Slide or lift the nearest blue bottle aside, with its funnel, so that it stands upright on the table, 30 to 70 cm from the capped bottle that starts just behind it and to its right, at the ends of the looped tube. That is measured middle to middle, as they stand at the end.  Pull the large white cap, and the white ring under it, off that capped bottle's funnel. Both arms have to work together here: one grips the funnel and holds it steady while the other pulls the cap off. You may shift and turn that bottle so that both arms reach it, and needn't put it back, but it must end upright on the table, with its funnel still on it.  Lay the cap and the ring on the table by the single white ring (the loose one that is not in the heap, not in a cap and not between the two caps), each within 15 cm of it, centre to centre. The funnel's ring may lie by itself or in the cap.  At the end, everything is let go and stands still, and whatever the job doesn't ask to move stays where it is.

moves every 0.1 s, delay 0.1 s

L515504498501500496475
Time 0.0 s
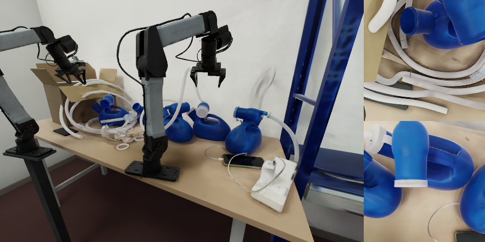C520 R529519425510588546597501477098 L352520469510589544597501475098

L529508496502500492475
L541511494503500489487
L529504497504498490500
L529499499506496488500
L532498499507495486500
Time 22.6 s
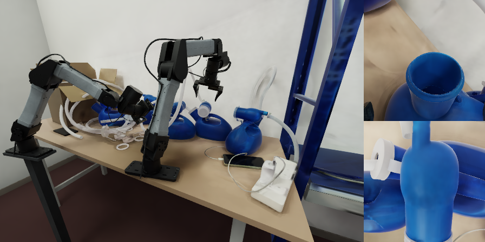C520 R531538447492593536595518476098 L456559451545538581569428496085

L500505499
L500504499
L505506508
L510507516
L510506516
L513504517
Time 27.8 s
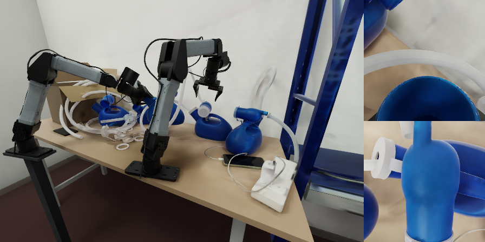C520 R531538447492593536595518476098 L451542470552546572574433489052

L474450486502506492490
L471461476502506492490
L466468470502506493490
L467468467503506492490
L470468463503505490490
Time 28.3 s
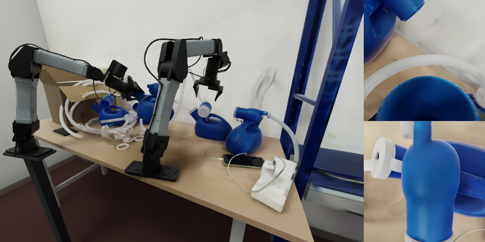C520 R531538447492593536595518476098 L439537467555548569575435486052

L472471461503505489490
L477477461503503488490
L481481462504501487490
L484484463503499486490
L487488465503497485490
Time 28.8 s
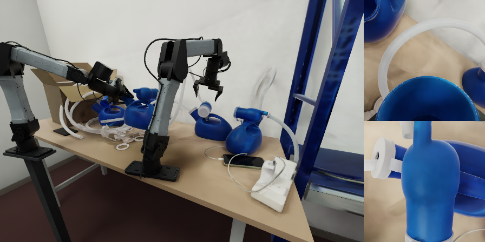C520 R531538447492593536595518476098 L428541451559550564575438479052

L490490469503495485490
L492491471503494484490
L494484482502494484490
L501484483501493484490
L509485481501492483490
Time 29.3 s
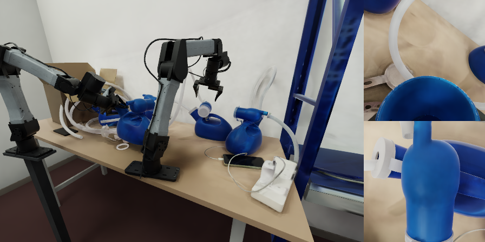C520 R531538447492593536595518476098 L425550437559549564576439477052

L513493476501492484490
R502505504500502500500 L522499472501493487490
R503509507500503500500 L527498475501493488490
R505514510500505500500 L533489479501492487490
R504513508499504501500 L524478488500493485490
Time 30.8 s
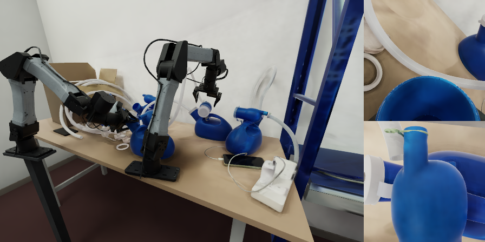C520 R532547454494592538594517471098 L442564422560542568570431482052

R501520505 L494502501502497497490
R501520505 L494503502502498498490
R501520504 L493504502502498498490
R502518503 L493503501
R502515502 L494503499
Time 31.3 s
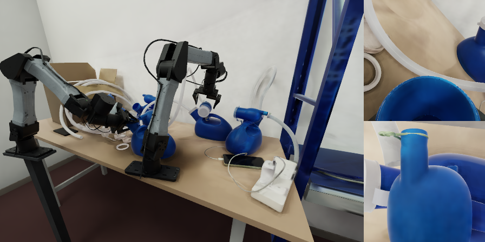C520 R532550455495592538594517471098 L442564422560540569568429483052

R502513502 L494503499
R501513501 L494503499
R501513501497501501500 L493503499
R501513500497501501500 L493503499
R500512500 L494503500
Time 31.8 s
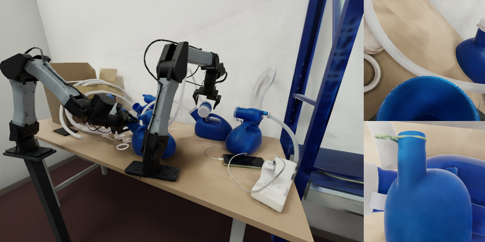C520 R532551456495592538594517471098 L442564422560539569567428483052

R500508499 L494502501
R500503500 L495502500
L495502500
L496502500
L496503501
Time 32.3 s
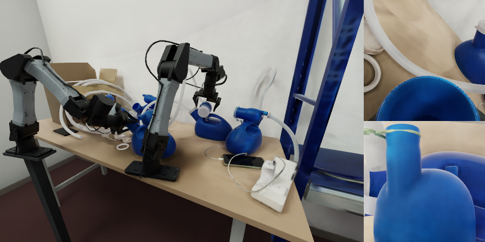C520 R532554456495593536594517470098 L441564422560538570566427483052

L496502501500500503490
L497502500
L498502500
hold
hold
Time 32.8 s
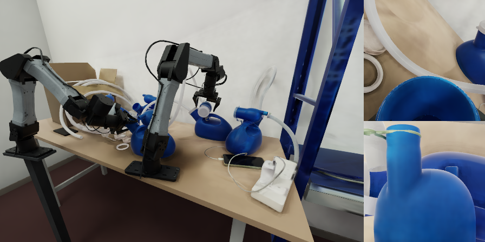C520 R532554456495593536594517470098 L440564422560538570567427483052

hold
R501499499501500500460 L500500499500500501540
R502499499501500500460 L500498499500500501540
R502499499501500500460 L501497500500500500535
R501498499501500500460 L506491499499500495500
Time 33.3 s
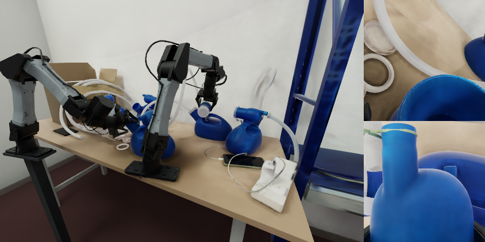C520 R532554456495593536594517470066 L438567422557542571572432482090

R501498499501500500460 L509488499499500493500
R501498499501500500460 L510487499499500492500
R501491500 L503482490499500491500
R500483500501501500490 L496478482499500492500
R498475504501506500490 L487475472501502492500
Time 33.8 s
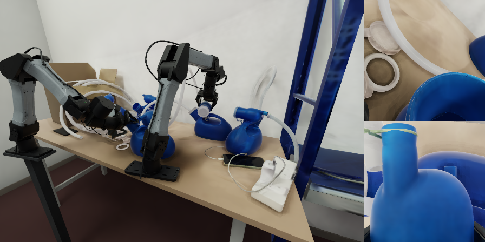C520 R532554455494593536594517470065 L438568421557543570573434482093

R497467509501512500490 L480472468503503493500
R497469511502512499490 L481475475504501494500
R495472509501516499490 L488475477509504496500
R494475505500521500490 L493474476513507497500
R494475498501525499490 L502470478517511498500
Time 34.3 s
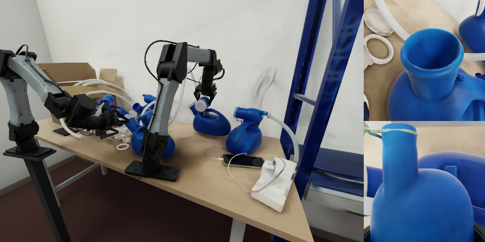C520 R530547458497593535589518459065 L431562408564539567570434472093

R494473494502527497490 L512461479518514496500
R494473486503528496490 L523455485519515495500
R495471480504529495490 L527453489519516494500
R497473476505529494490 L531454490519517494500
R500476474506529494490 L533457491519518495500
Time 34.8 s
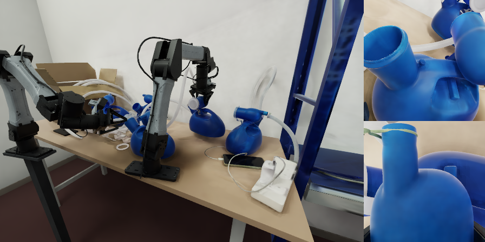C520 R525545453505595530572517433065 L435555401575527560563445446093

R503479471505529494490 L535460495519519495500
R506480469505529494490 L537463496519520496500
R512480465505529493490 L540465495519521496500
R516480461505529493490 L542464493519521496500
R518478457505528493490 L541463493518521494500
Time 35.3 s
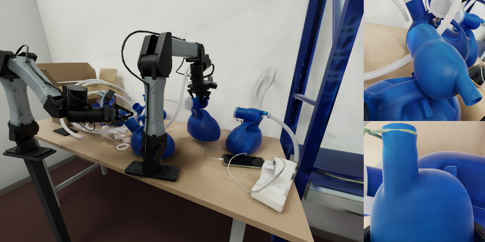C520 R523543441515595526547516413065 L446546400587517547550461422093

R518477455504526493490 L538463493517520494500
R513479461503520493490 L532467494514517494500
R505479460502516494490 L531469494513516494500
R498479458501514495490 L532469495513516494500
R495479458501512496490 L531471497513515494500
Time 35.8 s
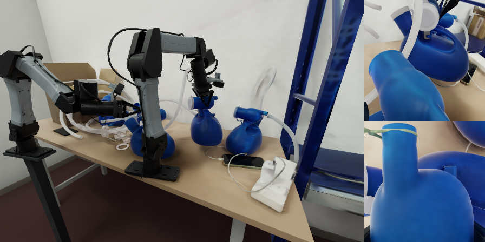C520 R526539426525594523523517404065 L457540400594512531533477409093

R489478457501511495490 L532471498513515494500
R483478458500509496490 L532472497514516495500
R481480461500508496490 L531475497513516495500
R479481465500507496490 L536476498513515496500
R477483467499507497490 L542477498513515496500
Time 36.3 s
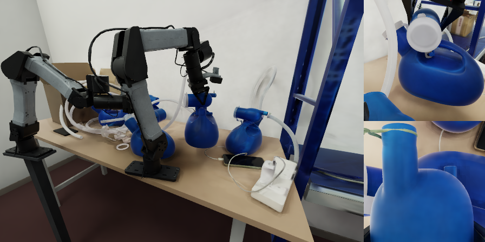C520 R520533412528594521513518403065 L467533401598508517518490402093

R479486472499507497490 L541479497512514496500
R480487475499507497490 L537484497509510496500
R480488479499506497490 L533489497506507497500
R487490484499505497490 L532491498503505496500
R495492488499504496490 L528492500502503496500
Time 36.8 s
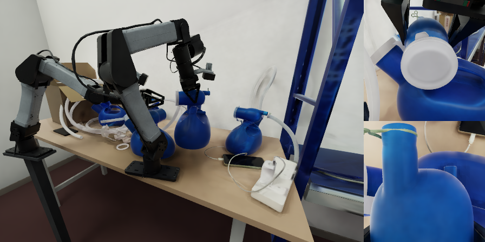C520 R511530404529594520507518402065 L482530401600507507507499400093

R501494492499503496490 L524491502501502496500
R503493495499502495490 L517490503501502495500
R503493495500502495490 L515488502501502495500
R503493495500502495490 L513488502501502494500
R503493496500502496490 L515488502501501494500
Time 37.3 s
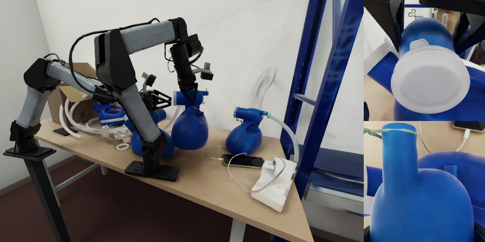C520 R510530402529594518505517402065 L488531400599509505506500400093

R502494497500501497490 L514488501501501494500
R502496499 L515489501501501494500
R501496501 L514488501501502494500
R501496501 L512488501501502494500
R501497502 L509489501501502494500
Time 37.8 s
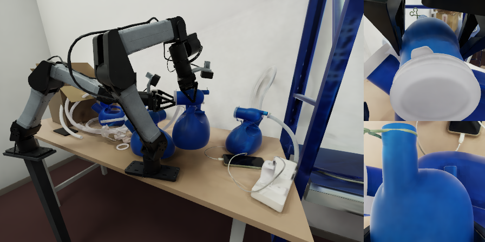C520 R510529401532593516505516401065 L492531400600509505505500400093

L507488502501501494500
L506488502501501494500
L506487502501501494500
L506487502501501493500
L504488502501501494500
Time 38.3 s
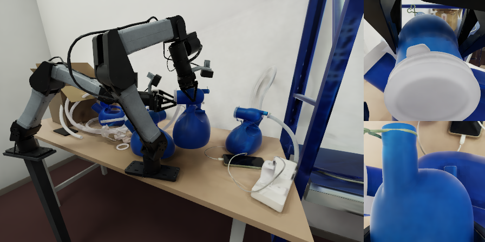C520 R510528401533593517505516401065 L493531400600508505505500400093

L502490502501501495500
L501492501500500496500
L501493500500500497500
L501496499
hold
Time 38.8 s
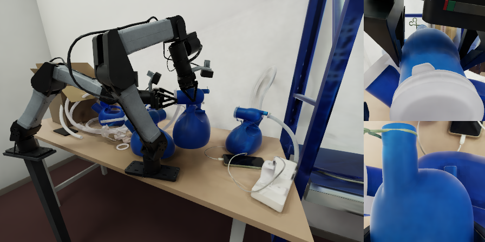C520 R510528401533593517505516401065 L494528400600503504504500400093

hold
L500503500
L500503500
L500503499
L500502500
L500502499
L500502499
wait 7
L499499497500500501460
L499496495500500501460
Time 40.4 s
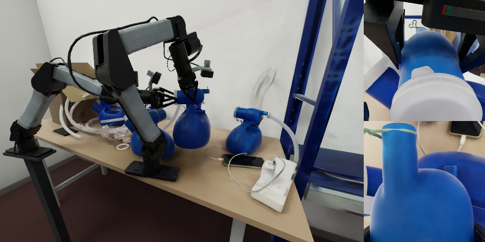C520 R510528401533593517505516401065 L494528400600503504504500400083

L499496496500500500478
L499496499500499500491
L499496500500499500491
L499496500500500500491
L493496500
L487496500
L479496499
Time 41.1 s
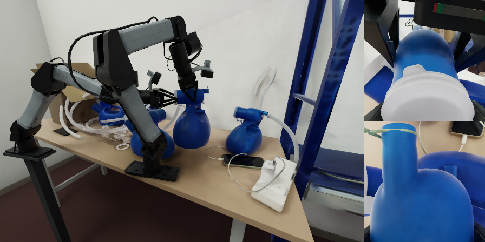C520 R510528401532593518504517402065 L494528399600503504504500400062

L473496499
R503499500 L463498500500499505490
R502499501 L456499500499499508490
R501499500 L461490501499499505490
L459480499499498505490
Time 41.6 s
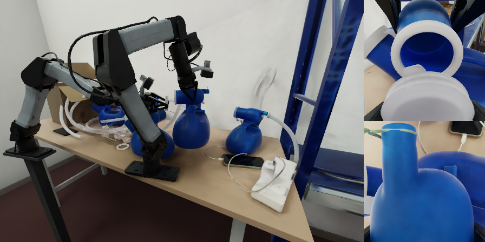C520 R510528401532593517505517402065 L483534399599513504504501400062

L457481499498498507490
L450491499498498512490
L462493500498498509490
L462500501498498511490
L460508501497498514490
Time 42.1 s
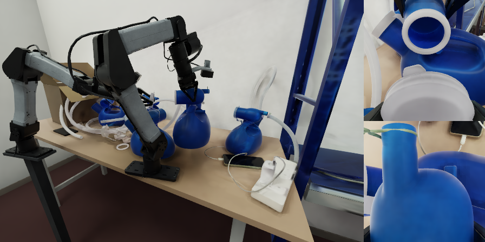C520 R510528401533593517504517401065 L469531399597523505504502400062

L454513501497498516490
L452513500497497517490
L453515499497497517490
L455519499498497517490
L456526500498497518490
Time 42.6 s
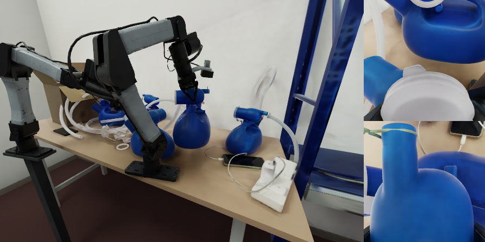C520 R510528401533593517504517401065 L455537398590543505505501400062

L456530501498497518490
L458529501498497518490
L458530500498496517490
L458529500498496517490
L458530501498496517490
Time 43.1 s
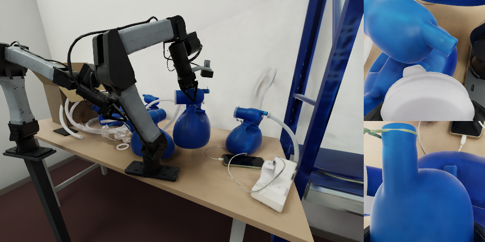C520 R510528401533593517505517402065 L442549398577563506506502400062

L460530503498496517490
L460531504498496517490
L461531503498497517490
L461533504498497517490
L462533504498497517490
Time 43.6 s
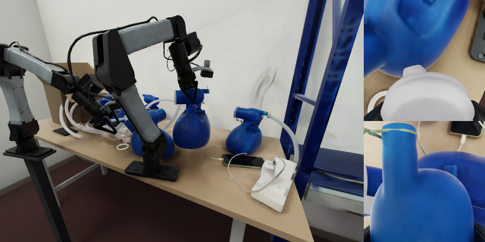C520 R510528401533593517505517401065 L430563398561579508509503400062

L462534504497497517490
L463537505497497519490
L464539506497497519490
L466540508497497519490
L471532507498497516490
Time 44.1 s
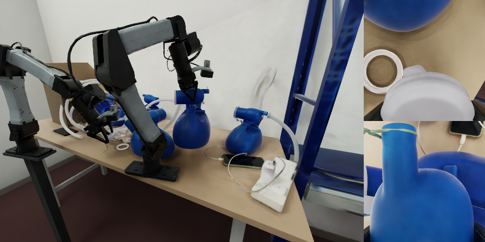C520 R510528401532593517505517401065 L420574399544589507509503400062

L474527507498497514490
L477522507498497512490
L478522507498497511490
L478521507498497511490
L480517505498498509490
